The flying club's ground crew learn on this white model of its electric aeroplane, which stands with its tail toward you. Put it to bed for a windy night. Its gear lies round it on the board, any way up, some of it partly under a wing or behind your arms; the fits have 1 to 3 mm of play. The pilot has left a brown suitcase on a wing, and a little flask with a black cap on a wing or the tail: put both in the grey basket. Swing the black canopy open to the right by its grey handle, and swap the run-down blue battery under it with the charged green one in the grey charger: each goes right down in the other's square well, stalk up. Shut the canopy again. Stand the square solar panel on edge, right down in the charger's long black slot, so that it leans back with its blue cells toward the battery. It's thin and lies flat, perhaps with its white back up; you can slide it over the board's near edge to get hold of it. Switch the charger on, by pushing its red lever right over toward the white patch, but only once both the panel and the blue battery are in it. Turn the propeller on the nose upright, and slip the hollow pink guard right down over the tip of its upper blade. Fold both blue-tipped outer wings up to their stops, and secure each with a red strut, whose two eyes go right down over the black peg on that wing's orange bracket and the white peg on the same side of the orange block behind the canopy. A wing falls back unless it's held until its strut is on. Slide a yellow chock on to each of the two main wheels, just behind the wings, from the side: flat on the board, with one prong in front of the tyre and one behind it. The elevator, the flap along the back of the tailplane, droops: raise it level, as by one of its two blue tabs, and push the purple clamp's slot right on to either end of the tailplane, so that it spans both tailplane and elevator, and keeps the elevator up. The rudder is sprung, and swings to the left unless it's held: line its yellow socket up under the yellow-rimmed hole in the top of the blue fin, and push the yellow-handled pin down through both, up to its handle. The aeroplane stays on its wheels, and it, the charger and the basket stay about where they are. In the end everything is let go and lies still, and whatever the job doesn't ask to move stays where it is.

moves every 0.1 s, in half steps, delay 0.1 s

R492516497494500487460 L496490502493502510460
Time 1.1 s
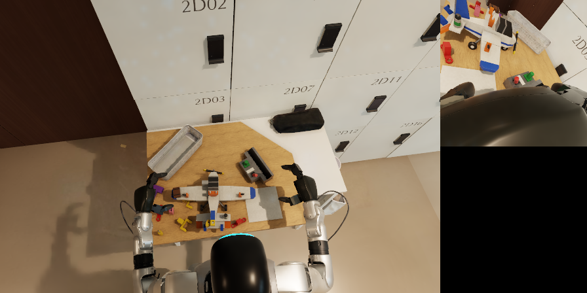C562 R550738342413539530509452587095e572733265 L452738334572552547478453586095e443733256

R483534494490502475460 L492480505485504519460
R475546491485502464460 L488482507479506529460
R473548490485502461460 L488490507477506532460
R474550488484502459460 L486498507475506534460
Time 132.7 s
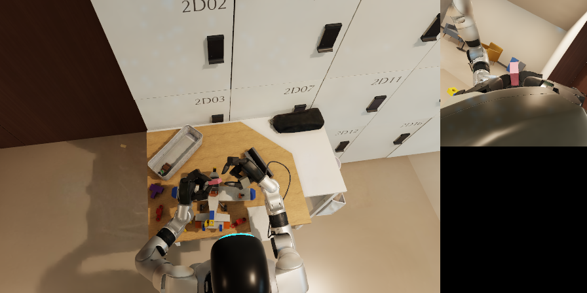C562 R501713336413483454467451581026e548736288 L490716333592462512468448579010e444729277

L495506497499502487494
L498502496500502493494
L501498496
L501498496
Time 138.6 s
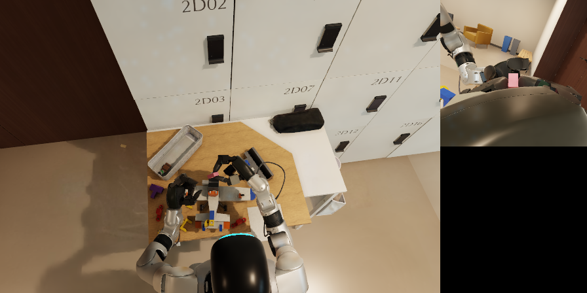C562 R493719342404499471472471592010e546734290 L479722331589457511466451580022e444731273

R504534531488520475494
R506530528490518479494
R504526527491516480494
R503526528491516480494
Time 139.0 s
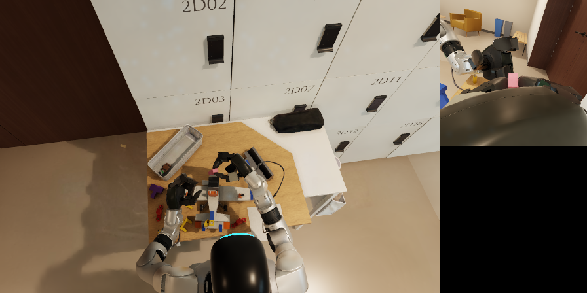C562 R492724348402511481479481596010e545732293 L479722331589456511466451580022e444731273

R502522523491512485494
R502520518493512488494
R504518517495510490494
R504516517496510488494
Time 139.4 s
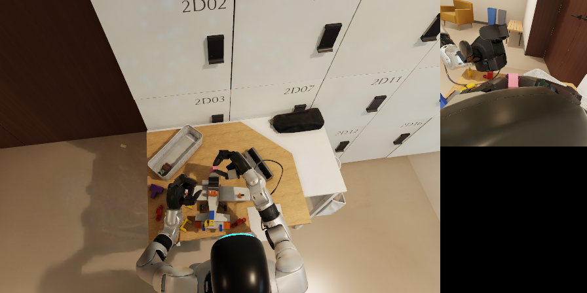C562 R492728351403519487484487598010e544731295 L479722331589456511466451580023e444731273

R501514517496510488494
R501514517496510488494
R503512514497508491494
R503508509497506493494
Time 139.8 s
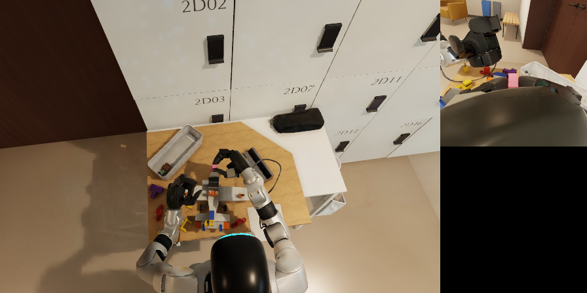C562 R492729353403524491488490599010e543730296 L479722331589456511466451580023e444731273

R504506505
R502504504
R502500504
R502500504
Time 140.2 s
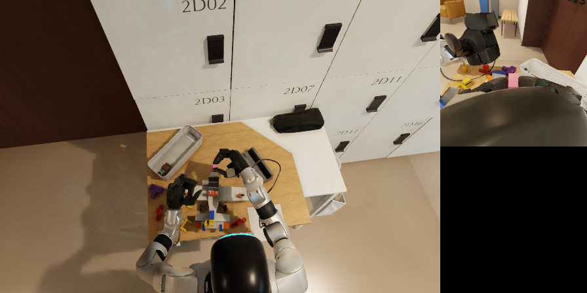C562 R492730354404525492489491599010e542729297 L479722331589456511466451580023e444731273

hold
hold
hold
hold
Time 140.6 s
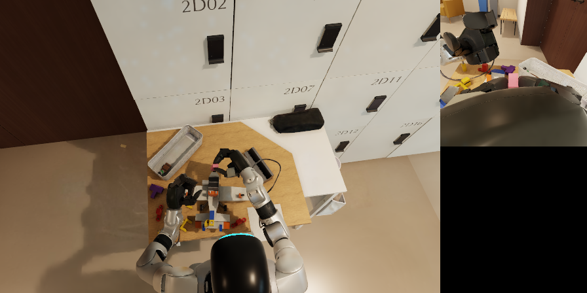C562 R493730354404526492490491599010e542729297 L479722331589456511466451580023e444731273

hold
R501512513497506491494
R501524524492514483494
R500524522493512486494
R501526520493512486494
R504524519493512486494
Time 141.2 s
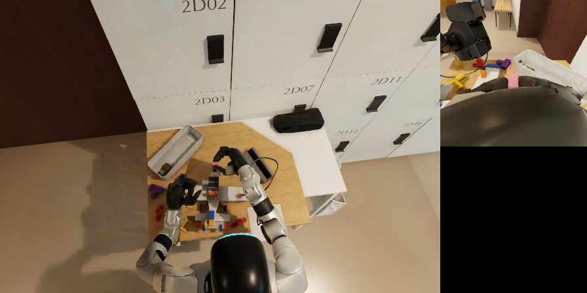C562 R492733357406533497495495600010e540727299 L479722331589456511466451580023e444731273

R503524521493514486494
R502522516494512487494
R502522511497508491494
R501520506499504494494
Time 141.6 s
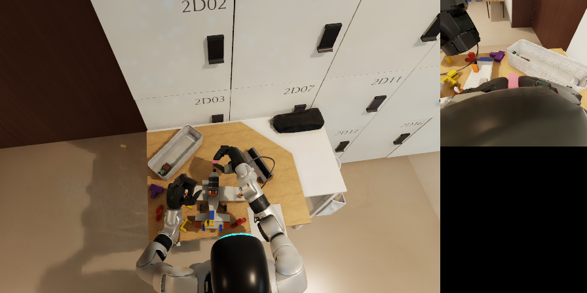C562 R492736361408540502502498600010e538725300 L479722331589456511466451580023e444731273

R501518503
R499516502
R499518502
R500514500
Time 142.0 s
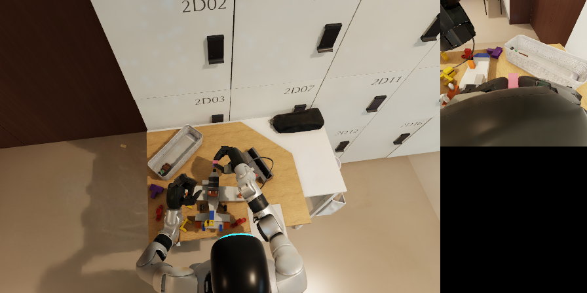C562 R492739361409541504503498600010e537725300 L479722331589456511466451580023e444731273

R501508498
R501504498
R501504498
R501504498
hold
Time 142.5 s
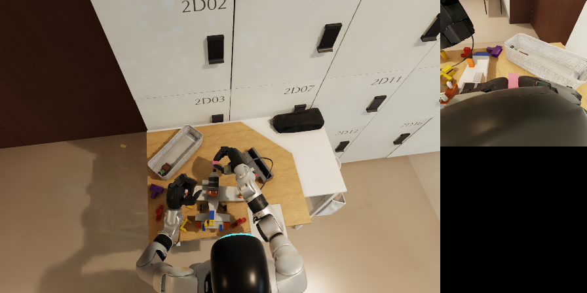C562 R492740361409541503503498600010e537725300 L479722331589456511466451580023e444731273

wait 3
R500502500
R501502498497500501494
R501506498
R501512498
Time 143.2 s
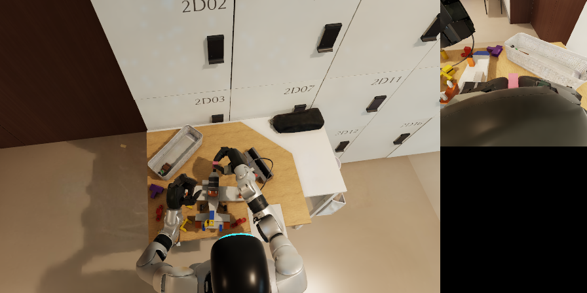C562 R492740361409541503503499600010e537725300 L479722331589456511466451580023e444731273

R498516499
R497518501
R497512501
R498514499
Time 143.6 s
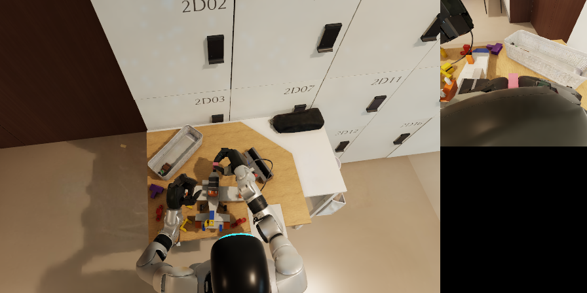C562 R492743361409542503503499600010e537726300 L479722331589456511466451580023e444731273

R498516499
R498514499
R498510499
R498504499
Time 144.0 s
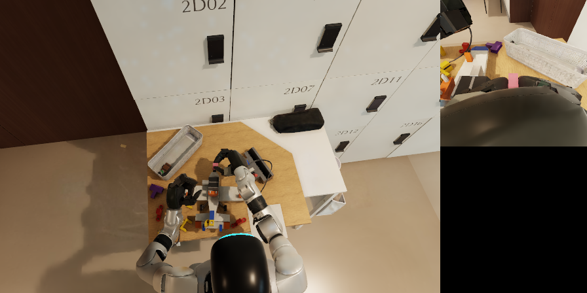C562 R492744361409542503503499600010e537726299 L479722331589456511466451580023e444731273

hold
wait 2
R496508499499500494494
R493512500499500487494
R493512500500500486494
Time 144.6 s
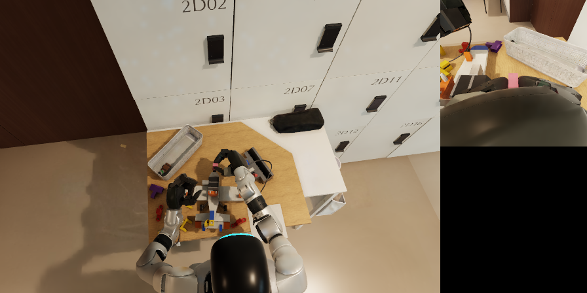C562 R492745361410543503504500600010e536726300 L479722331589456511466451580023e444731273

R493512500500500486494
R494514498500500488494
R494512498499500490494
R496512499500498493494
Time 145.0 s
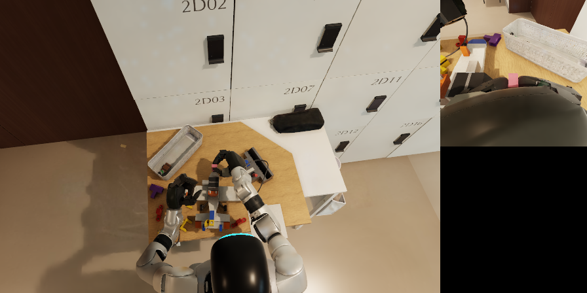C562 R491748361413549504504500600010e535725300 L479722331589456511466451580023e444731273

R496514499
R497510498
R500506500
R503506499
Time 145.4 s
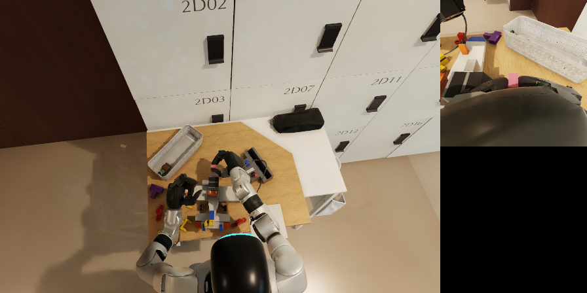C562 R490749362413550503503499600010e534724300 L479722331589456511466451580023e444731273

R501508498
R501506498
R503506499
R504506498
R502506497
R501506498499500497521
R501506498499500497521
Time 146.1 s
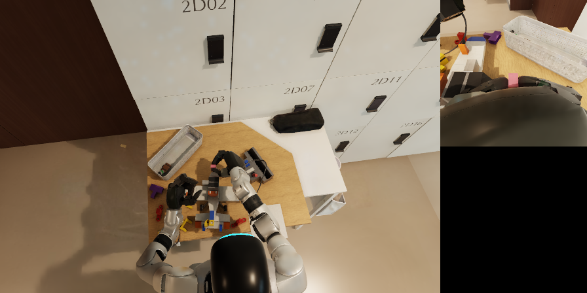C562 R490749362413550503503499600010e534724300 L479722331589456511466451580023e444731273

R503506499498500499516
R500498500502500501511
R499496502502500501508
R499494502502500501506
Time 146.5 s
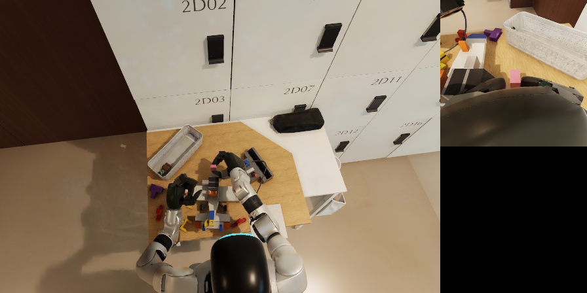C562 R491750361414551502503500600019e534724300 L479722331589456511466451580023e444731273

R499494502502500501506
R499494502502500501505
R499496502502500501505
R511476502502500501505 L487512498495498516519
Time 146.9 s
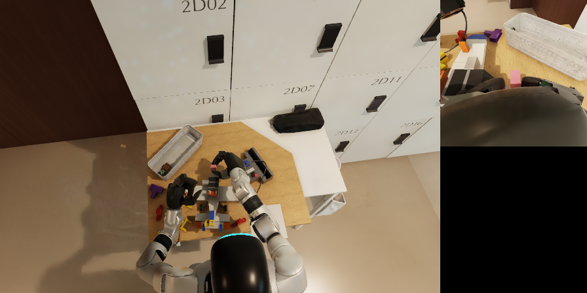C562 R490750361414551503503500600020e534725300 L479722331589456511466451580023e444730273

R522456503502500501505 L474522495489496531519
R542450494501500498505 L468532494486496543516
R556462484498498496505 L471532493484498542511
R568474475 L474530495485498538508
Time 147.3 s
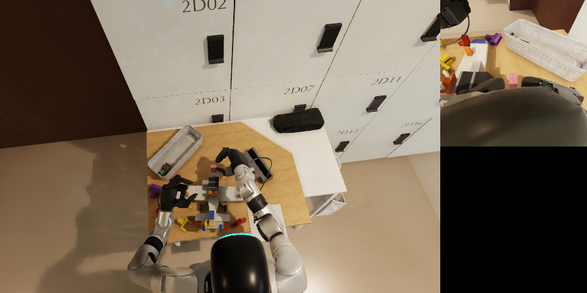C562 R495743361414550503503499600020e538725300 L474725330595474515473450582034e439726271

R572480470498496496500 L477528495487498535507
R573484469501496496500 L479526496489498531506
R573484469501496496500 L479524496490498530505
R575484470501498496500 L477524495489498528500
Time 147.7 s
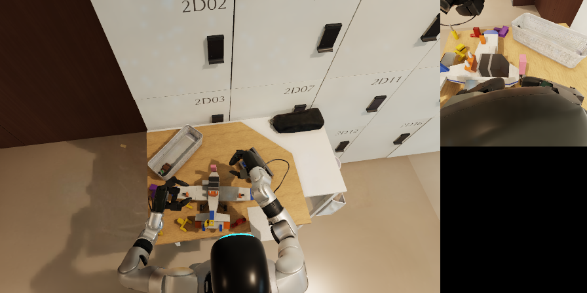C562 R508740356415553501501499600020e550727298 L469730330598496517483451585037e434721268

R576482471499498497500 L476524496489498528500
R552486482 L482518498491498521500
R554486480498498499500 L484516499493498522500
R563488477 L481518497492496523500
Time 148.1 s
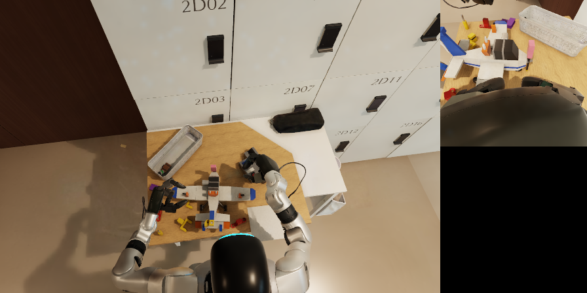C562 R519738352417556499499499600020e559727294 L466733329598511517490454588038e432717267

R582486472499500497500 L475522498490496530500
R554486483 L482516498493496522500
R556482484501500498500 L482518498493498522500
R566484479499500497500 L479516499492496523500
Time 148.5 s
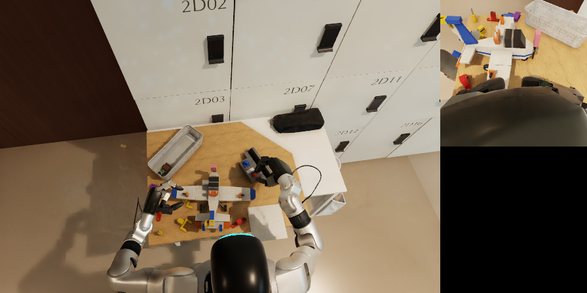C562 R530736348418557498497500600020e567726289 L463736328595525518495457590038e430714266

R584484473501500496500 L472522499490496530500
R557486482 L479514499493496522500
R559482483500500500500 L481514500493496522500
R569482478501500498500 L477514499494496524500
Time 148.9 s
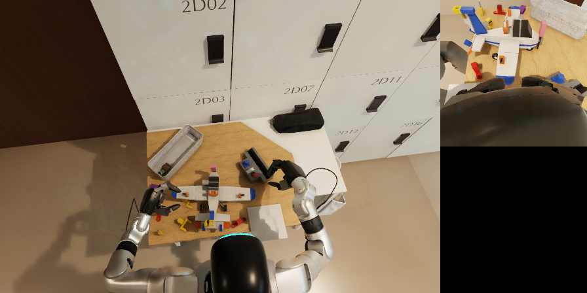C562 R540734344420559496496500600020e574724283 L460739327591539517500461592038e429711265

R587482473501500496500 L472520499490496530500
R561484483 L478514500494496520500
R563482484501502498500 L477514502494496524500
R572484480501502498500 L473518501492496531500
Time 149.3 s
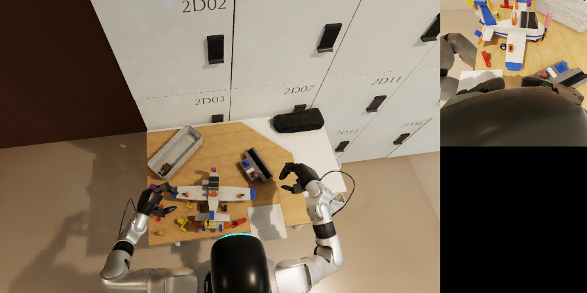C562 R551732340421562495494500600020e578722278 L457742326584551516504465594038e428708264

R576484478 L469518499492496531500
R567482481501502498500 L468524498490496534500
R561484483 L463526498488494540500
R545488489 L456530498487494546500
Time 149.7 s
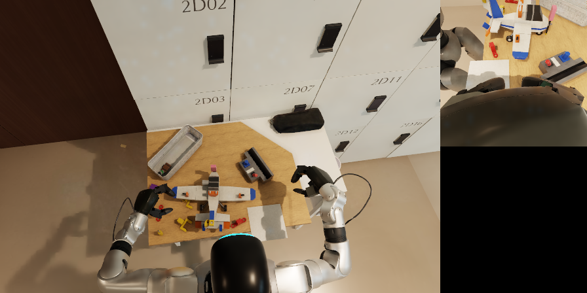C562 R561731336423563494493500600020e581719274 L453746326574567513509472596038e427705264

R528490494 L454532497486494548500
R514494497 L454532497486494548500
R514496497 L454532497486492548500
R513496499 L468520498491494532500
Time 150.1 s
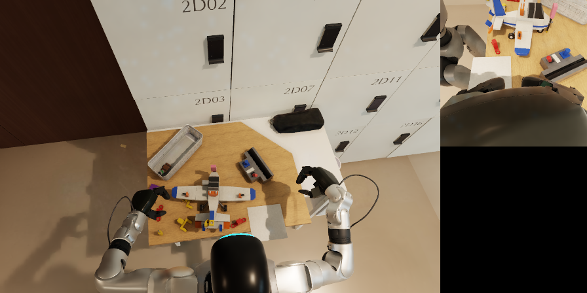C562 R564730336423563494493500600020e582719273 L447751325553584507513483598038e427702264

R513496499 L469518499492494531500
R510498499 L469516499493496529500
R506498499 L467516500492496531500
L472510499495496523500
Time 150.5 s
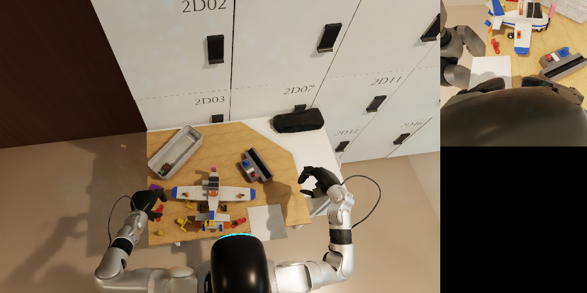C562 R565730336423563496494500600020e582718272 L444755324538593503514491599038e427701264

L477508499497496519500
L478508500497496519500
L477508502497496519500
L477508502497496519500
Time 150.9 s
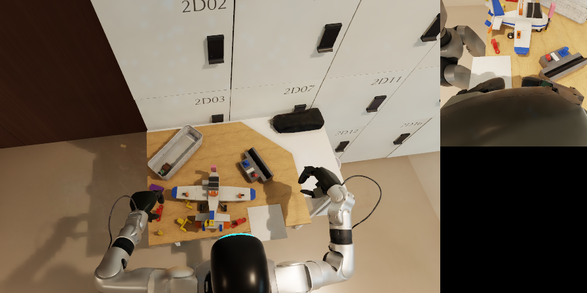C562 R565729335422563496494500600020e582718272 L441757323528596500514496599038e427701264

L480508501495498518500
L482506502497498515500
L488502504499498509500
L491498503
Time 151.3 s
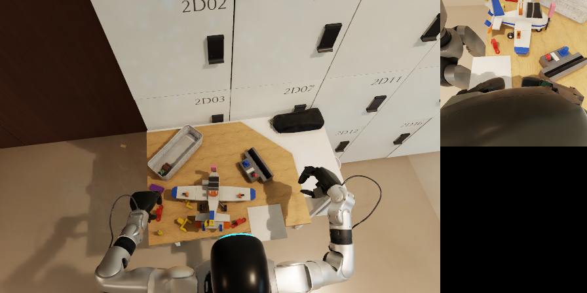C562 R565729335422563496495500600021e582718272 L439759323520598498513499599038e427701265

L492498505
L492496505
L492496505
L495496504
L495496504
